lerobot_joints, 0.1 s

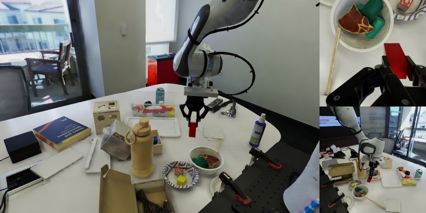R joints 7 28 -18 -127 25 139 14, 479 -79 175, -17 17 -97, 71 71 0, 29. Camera 31 519 634, 67 -59 -46, -65 -76 3
{"j1.pos": 7.0, "j2.pos": 27.8, "j3.pos": -18.1, "j4.pos": -127.4, "j5.pos": 25.1, "j6.pos": 139.3, "j7.pos": 13.9, "grip.pos": 33}

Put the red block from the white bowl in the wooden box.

{"j1.pos": 9.6, "j2.pos": 28.1, "j3.pos": -16.8, "j4.pos": -125.7, "j5.pos": 23.5, "j6.pos": 145.1, "j7.pos": 14.5, "grip.pos": 0}
